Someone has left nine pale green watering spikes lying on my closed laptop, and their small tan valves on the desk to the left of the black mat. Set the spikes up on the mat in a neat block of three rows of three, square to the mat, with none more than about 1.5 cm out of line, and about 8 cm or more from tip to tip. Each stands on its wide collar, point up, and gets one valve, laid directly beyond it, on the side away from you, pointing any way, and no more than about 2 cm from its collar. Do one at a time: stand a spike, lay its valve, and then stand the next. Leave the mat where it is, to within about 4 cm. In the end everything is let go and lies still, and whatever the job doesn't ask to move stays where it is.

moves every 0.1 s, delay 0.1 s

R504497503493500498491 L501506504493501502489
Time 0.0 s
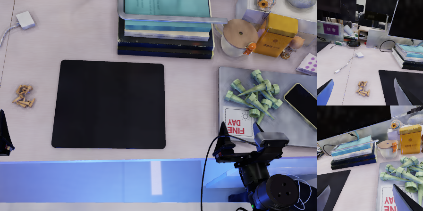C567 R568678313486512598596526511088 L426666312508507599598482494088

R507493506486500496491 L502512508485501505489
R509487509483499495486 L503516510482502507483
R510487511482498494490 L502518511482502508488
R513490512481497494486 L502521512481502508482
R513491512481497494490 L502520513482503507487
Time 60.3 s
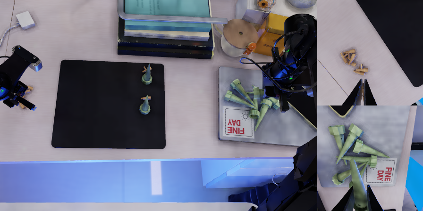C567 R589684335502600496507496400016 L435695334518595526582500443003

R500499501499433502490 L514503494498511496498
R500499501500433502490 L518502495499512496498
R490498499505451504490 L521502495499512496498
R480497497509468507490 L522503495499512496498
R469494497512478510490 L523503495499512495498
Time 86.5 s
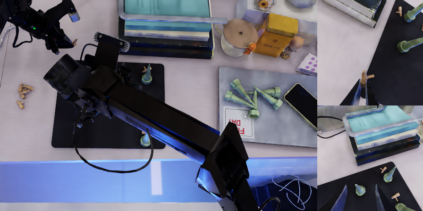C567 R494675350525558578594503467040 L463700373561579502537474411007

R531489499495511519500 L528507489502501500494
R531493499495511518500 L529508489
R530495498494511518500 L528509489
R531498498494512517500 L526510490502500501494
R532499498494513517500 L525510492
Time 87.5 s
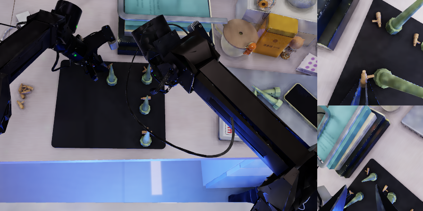C567 R526668349513580558559540430040 L486710362562579500533474409007

R530511499492514515500 L499504503501499501511
R530513498491515514496 L499504502500499501507
R529514498491515513500 L499504501
R528516497491515513500 L494498501
R529517497491515513500 L490493501
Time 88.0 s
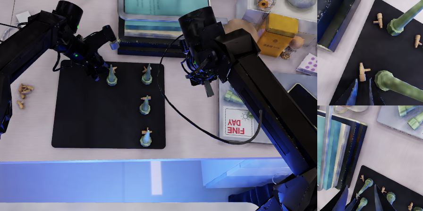C567 R542672349507589545529541414037 L486710362562579501534474409017

R528518497491516512500 L482485499501500501500
R528518497490516512500 L477476499
R527519497490516511500 L472475495505508503500
R528521498489516511500 L471479491507516506500
R527522497488516510500 L469482487509520508500
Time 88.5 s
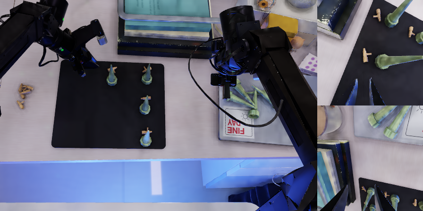C567 R556678349500595532497532405037 L477703362560580500530478407017

R527521497488516510500 L469484485509521508500
R527520498489517509500 L467484485509521508500
R526520498489517509500 L466485485508521508500
R526521497488517508500 L465490484507522507500
R526522497488517508500 L465494484507522507500
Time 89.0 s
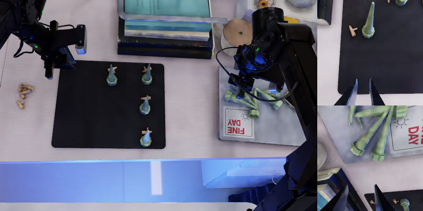C567 R571686349493598517467514407037 L463696356550587493500492400017

R524523496487517508500 L465498483507523507500
R521523496487517507500 L465501483506523506500
R510516496488534507495 L465505483505523506500
R502508497489551506495 L465508483505523506500
R497503498493538504500 L466510484504523506500
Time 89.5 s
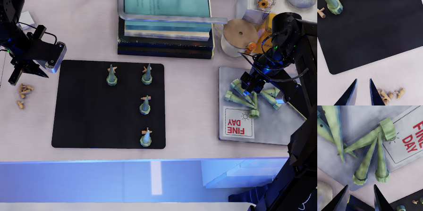C567 R581693349488599505432495427034 L447697349538591486466500406017

R498504498496517502500 L467511485504524505500
R498504498497505501500 L479507490502516503500
R498504498 L481506491501514503500
R498504498 L481508490501514503500
R498505497 L480509488501514503500
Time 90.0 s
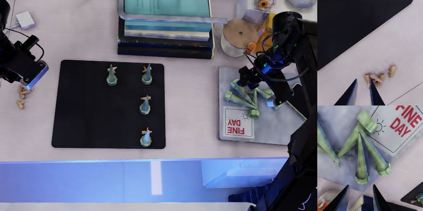C567 R581693349487599505416492446032 L436701345529594481441502420017

R498504498 L485505493501509502500
R499502498 L488503495501508502500
R499502499 L490504495500508502500
L489504494500507502500
L490504494500506502500
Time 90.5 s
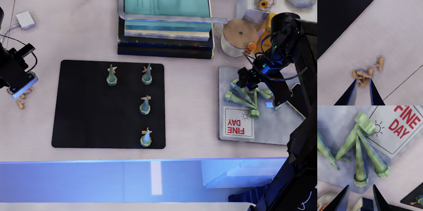C567 R580694348487599503416490446032 L431704342524595479429502429017

L490504494500506502500
L490503495500506502500
L490502495500506502500
L492502495500505501500
L494501496
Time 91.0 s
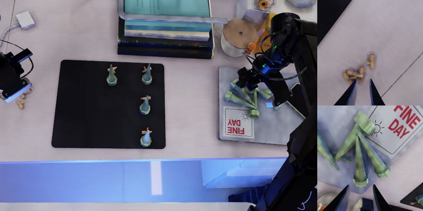C567 R580694348487599503416490446032 L427706341521595477424501436017

L496499498
L497498498
L497498497
L497499497
L498499497
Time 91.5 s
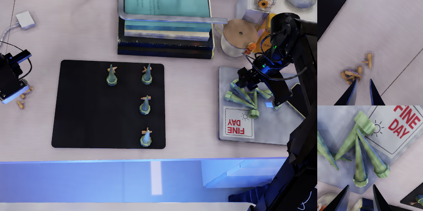C567 R580694348487599503416490446032 L426706341521595477422502437017

L499500498
hold
hold
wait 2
R499506500502500504500 L504503493499499500500
R499512501504501509500 L508506487
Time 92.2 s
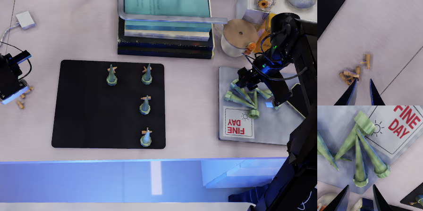C567 R580695348486599503416489446032 L426706339520595476422501437017

R500515503507501511500 L511509485499499499500
R501514506509501511500 L513510486499499498500
R500512506507500507500 L510513491
R499510506505499503500 L508514496
R500508504503499500500 L505512501
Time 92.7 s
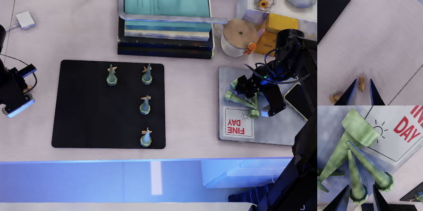C567 R580703348472596509417480448032 L430711332521594473422499437017

R500507503 L504509503
R500504502 L503506502
R500502502 L503505501
R501500502501499500476 L503504501499499499483
R501500502501499500476 L503503501499499499483
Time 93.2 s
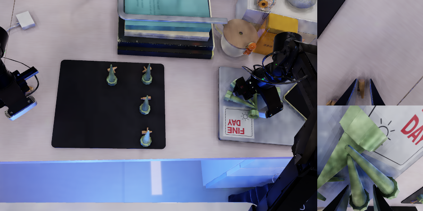C567 R580706348472595510417481447026 L430713332521594475422500437012

R501500502501500500488 L503503500499499499495
R501499501501500500491 L503503500499499499494
R501499502501500500492 L503502500500500499494
R500500501501500500492 L502502500
L502502500
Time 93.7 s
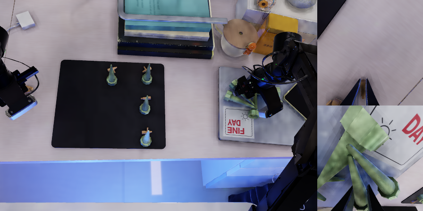C567 R580706349472595510417481447017 L430713332521594474423500436007

L502502500
R501494500 L502499499
R501488500 L502496499
R500479499498499496490 L500491501
R500473499496499492490 L497486503
R501471497493499487490 L492484507501500502494
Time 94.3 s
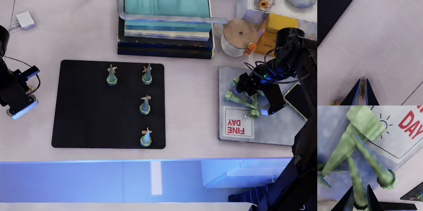C567 R580701349474596510417483446017 L431712333522594475423501436007

R501473495492499487490 L490487509
R502479494492500488490 L489490509
R502490493494501492490 L490494503
R502491494495501493490 L490494503
R502490496496501494490 L490494504501500503494
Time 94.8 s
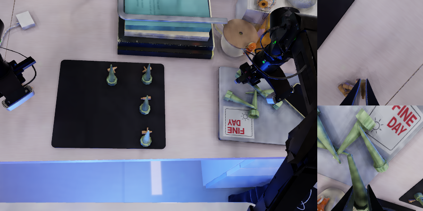C567 R580690349489599502417492445017 L429709337523594475423502436007

R502489497496500494490 L490494505501500503494
R501492497496500494490 L491494504
R501493496496500494490 L491494504
R501493497496500495490 L491495503
R502492497497501495490 L491495503
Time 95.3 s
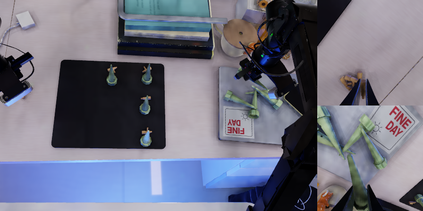C567 R580686349496600499417496445017 L428707339522595476424502436007

R502493497497501495490 L492495502
R502496497497501496490 L493495500
R501500497498500498490 L494496499
R502501497 L494496499
R502500498 L494496500
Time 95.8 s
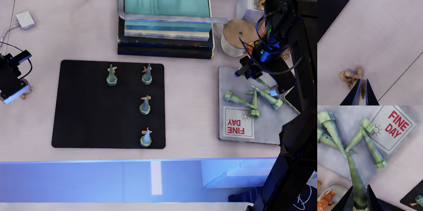C567 R580684349500600496416498445017 L427707340522595476424501435007

R501499498 L494497500
R501499499 L496498499
L497498499
L498498500
hold
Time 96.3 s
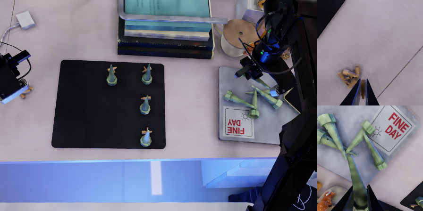C567 R580684349501600496416498445017 L426706340520595476423500436007

hold
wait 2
R492497498504493498490 L500490500
R483494497508486496490 L500481500
R474490499510481495490 L500472499
R471490500511480494490 L500468498
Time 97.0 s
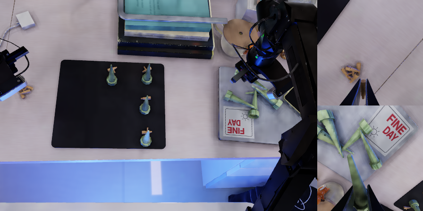C567 R576683347504600501423504437017 L425701341520595477423500436007

R471491499510481493490 L503480498500497498494
R471490499511481493490 L505493498499494496494
R471491499510481492490 L508501501499491494494
R471491499510481491490 L510502503499490494494
R471491499509481490490 L512502505500490494494
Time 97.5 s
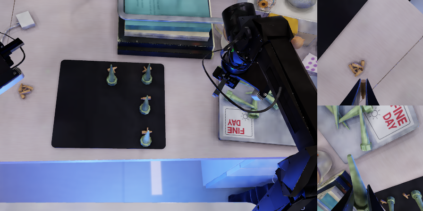C567 R560678344512598519447522418017 L427695340525594478427503431007

R471491500509482490490 L513502506500490494494
R471492499509482489490 L515501506500491493494
R471492499509482488490 L516500507499491493494
R471492499509483488490 L517501507499491493494
R471492499509483487490 L517502507499490493494
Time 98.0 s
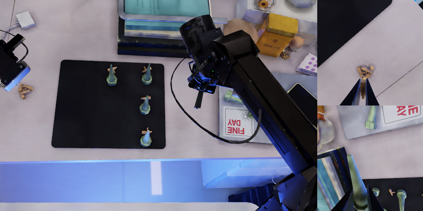C567 R545675342520591536479539410017 L431695342535592482438508422007

R471493499508483486490 L517503507498490493494
R471494499508484486490 L517503507498490493494
R470495499507485485490 L517503507498491493494
R470496500507485484490 L517503507498491493494
R470496500507485484490 L517503507497491492494
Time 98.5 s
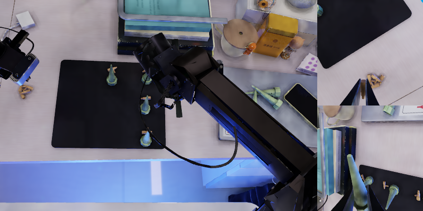C567 R530672339526582551513550414017 L438695345545588486450512414007

R470496499507485483490 L517503506497491492494
R469497499507486483490 L517503506497491492494
R470498499507487482490 L518503507497491492494
R471498499506487481490 L518502508497491492494
R471498498506488481490 L518503507497491492494
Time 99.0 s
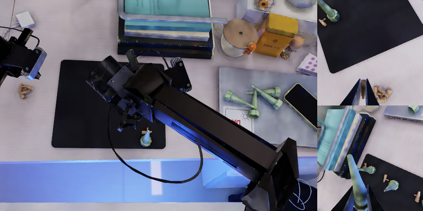C567 R514672337532569565545550426017 L444695347554583489463512408007

R470498498506488480490 L517503507497491492494
R470498498506489480490 L517502507497491492494
R471500497505489479490 L517500508497492492494
R472502497505490478490 L518500508497492492494
R476510498505491478490 L518501507496492491494
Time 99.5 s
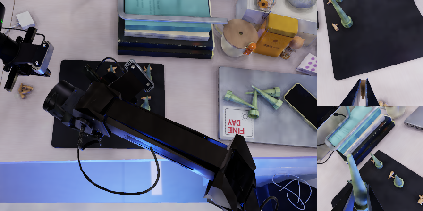C567 R498673335536553576571537441017 L450696349563578493476511404007

R479516498505491478490 L517502507496492491494
R486522500505492478490 L517502507496492491494
R490525501506492478490 L517501507496492491494
R496529503505494481490 L517501507496492491494
R498531503504495485490 L516500507496493491494
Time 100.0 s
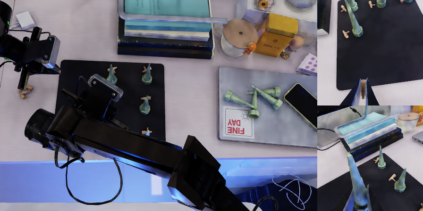C567 R491684334540536584587513453017 L456697352571571497488507401007

R500532503503497492490 L514500506496493491494
R499533503503499497490 L513500506496493490494
R498531503 L511500505496493490494
R500529502 L511498505496493490494
R500521502 L508498504498496493494
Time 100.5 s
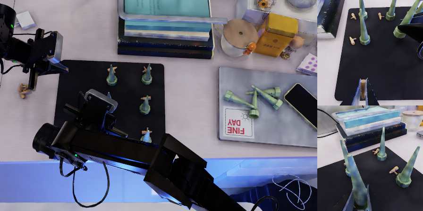C567 R490700334540531586590505456017 L461698353578563501500501400007

R500514502 L506497503500498495494
R501506502502500499524 L504497502500500497494
R501501502502500499524 L504496501
R501499502502500499517 L504497501
R501499502 L504499500
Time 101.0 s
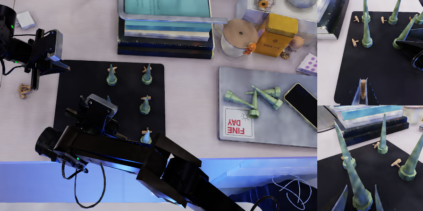C567 R490706334540531586590505456039 L462697354580561502502500400007

R502499502 L503499501
R502499502
R501499502
R499494498
R498488495
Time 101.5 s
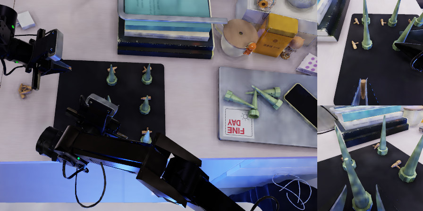C567 R490705334540530586590505456040 L462697354581559502502500400007

R497479492498500501500
R497473490496499502500
R498466489491499506500
R500465489487499508500
R503467491486499507500
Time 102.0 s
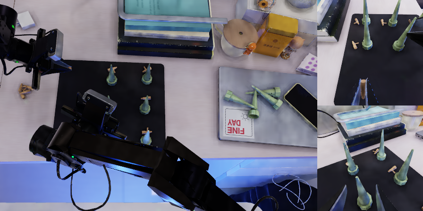C567 R489694331539536585590506457040 L462697354581559502502500400007

R504473493487499505500
R505480495488500504500
R503489496492500503500
R503491497493499502500
R502491497493499502500
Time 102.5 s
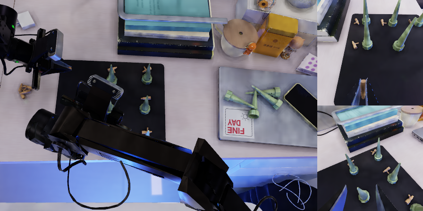C567 R491683329536550579590505456040 L462697354581559502502500400007

R502488498494500503500
R502489497495500503500
R502492497495499503500
R502492497495499503500
R501492498496500503500
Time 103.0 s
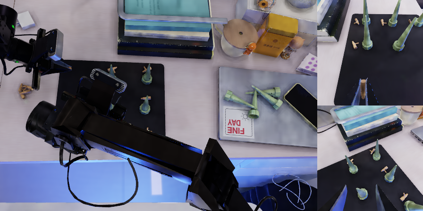C567 R492679329534556576590505456040 L462697354581559502502500400007

R501492497495500503500
R501495497496500502500
R501497498497500502500
R500499498
R499499498
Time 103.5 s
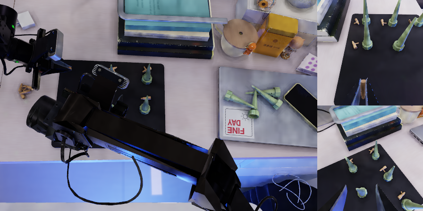C567 R493676329533559574590504456040 L462697354581559502502500400007

R499499498
R499499498
R500498499
hold
hold
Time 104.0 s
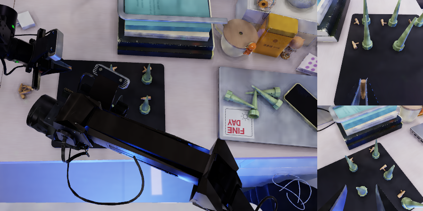C567 R492676329532560573590505456040 L462697354581559502502500400007

hold
hold
R507501501500502504500 L507502496
R513502502499505509500 L514505492
R517503503498507513500 L522506488
R519505504498507514500 L525505488
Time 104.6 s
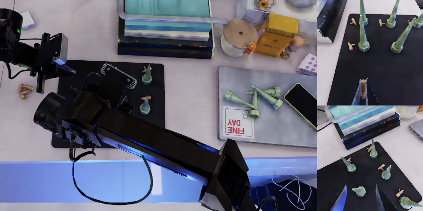C567 R496676329531563571588510453040 L466699352581559500502498400007

R520506503498507514500 L527506488
R519505503498508514500 L527507488
R518505504498508513500 L526508489502498501495
R519505504498508513500 L526509490502498501495
R519506503498508513500 L524509492502498502495
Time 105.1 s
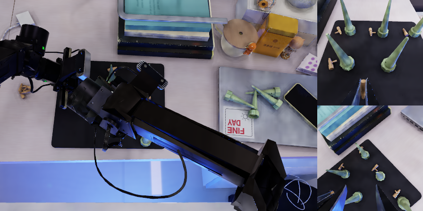C567 R507678330526572564578524442040 L480703344582558500501498400007

R519505504498509513500 L522509493502498502494
R518505504497509512500 L517509497502498502495
R519506504497509512500 L514510500503498501495
R519506503497509512500 L509509503502498501495
R519506503497509512500 L505509503
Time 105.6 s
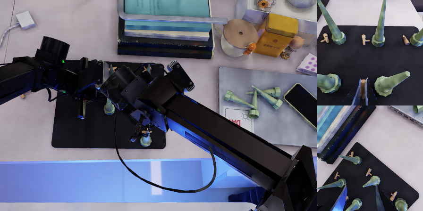C567 R518679332521579557563534430040 L490707340582558501501499400007

R518505503496509512500 L501506503501498502514
R519506504496509512500 L499503503502499502512
R519506504496509511496 L498503503502499502508
R519506503496509511500 L498503503
R518506503496510511500 L494498502
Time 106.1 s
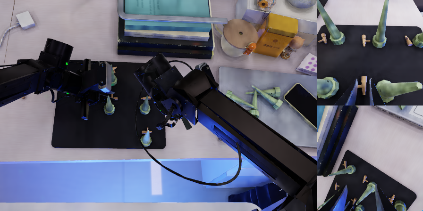C567 R529681333515586549545539419038 L491708340582558501502499400017

R518506503496510510500 L491494502
R518506503495510510500 L484486501
R519506503495510510500 L480481500
R520506503495510510500 L476479499499496507500
R519507502495510509500 L474479497497493512500
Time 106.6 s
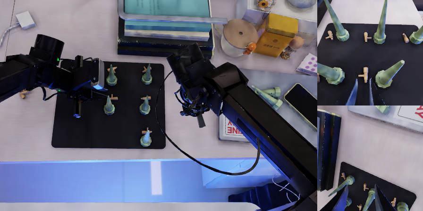C567 R539682335509591541525538411037 L485704341580560503504499400017

R519507502494510509500 L472482497497490516500
R519507502494510509500 L468486497496488518500
R520507502494511509500 L467488496496487518500
R519506502494511509500 L467488496496487518500
R519507502493510508500 L465492496497486518500
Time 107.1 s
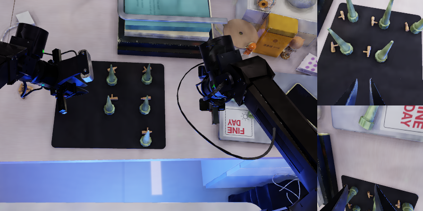C567 R550684336503595532503532405037 L473695339563577511520497402017

R519507503493510508500 L463495496498486518500
R519508502493511508500 L463501496498486518500
R518508502493511508500 L463505496498485517500
R518508503493511507500 L463509496499485517500
R519509503492511507500 L463510496500485517500
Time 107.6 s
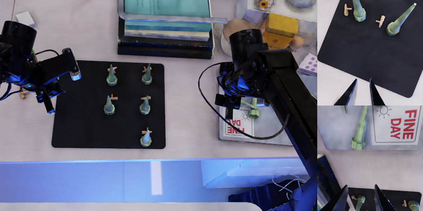C567 R561686338496597523483522404037 L457694337537591518540502408017

R519510502492511507500 L464512497501485517500
R518510502492511507500 L465513498501484517500
R510507501495507505500 L477507501502489511500
R508507501495506504495 L479506501503491510500
R508508501495507505495 L479507501503491510500
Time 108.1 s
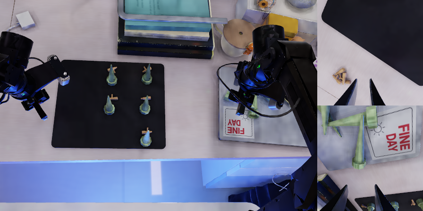C567 R570689339492599515467511406036 L445699335513597523556512418017

R510509501494507504500 L478509501503490511500
R505506500496505503500 L485504502503493508500
R502506500497504503500 L488503502503494507500
R502507500497504503500 L488503501503495506500
R503507500496504503500 L487504500502495506500
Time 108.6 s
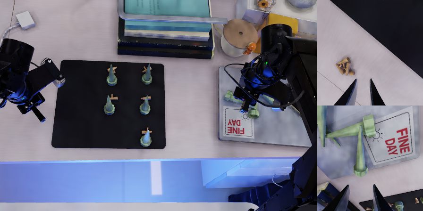C567 R573691340489599510459505409033 L439703334500597525562520424017

R503506501497503502500 L488502501502495506500
R502506501497503502500 L488502502502495506500
R501506500497503502500 L489503501502495506500
R501506500497504503500 L489504501502495506500
R500505500498503503500 L491503501502496505500
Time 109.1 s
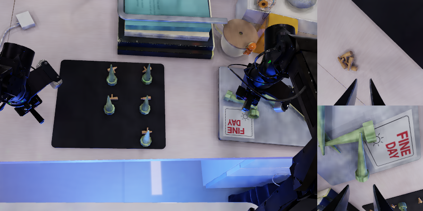C567 R575693340488599507455501411033 L435705334492596527565525428017

R499504500498502502500 L493501501504475497500
R499504500 L495500501506454489500
R498504499 L496499501507441484500
R498503499 L496499501508437483500
R498503499 L495499502508436483500
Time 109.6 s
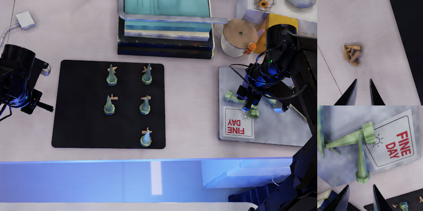C567 R576693340487599507453500412033 L435705334490596527595517475017

R498503499 L495499502508437483500
R499502500 L495499501505459490500
L495499501503481497500
L495499501501494501500
L495499501501498502500
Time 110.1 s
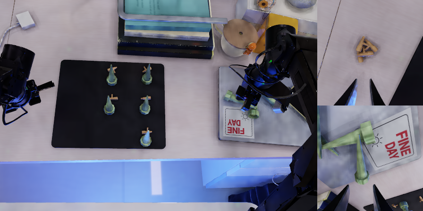C567 R576694340486599506453498412033 L435705334490596528592498538017

L495499501
L495499501
L495499501
L497500501
hold
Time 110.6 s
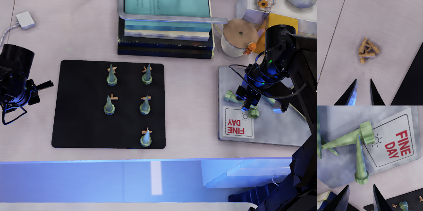C567 R576694340486599506453498412033 L434705334489595528592499539017

hold
hold
hold
R499506501503500504500 L497504505
R499512502505500508500 L495509510502500500500
R499516504507499511500 L494513513502501501500
